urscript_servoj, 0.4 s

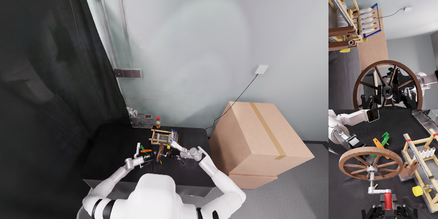R joints 45 54 -54 -107 40 39 34, 433 -69 162, 28 71 -65, 94 -34 3, 13. L joints -15 39 42 -89 -114 31 -24, 429 26 154, 42 -90 7, -9 3 99, 23. Camera -54 -29 1213, 69 3 -73, 7 -100 3
servoj([0.7917, 0.9375, -0.9450, -1.8746, 0.7042, 0.6815, 0.5943]) # right
rq_move(208) # right
servoj([-0.2581, 0.6879, 0.7254, -1.5455, -1.9880, 0.5404, -0.4105]) # left
rq_move(171) # left

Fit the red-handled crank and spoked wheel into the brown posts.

servoj([0.8071, 0.8992, -0.9528, -1.8615, 0.6978, 0.7051, 0.5826]) # right
rq_move(255) # right
servoj([-0.2581, 0.6879, 0.7254, -1.5440, -1.9887, 0.5400, -0.4107]) # left
rq_move(255) # left
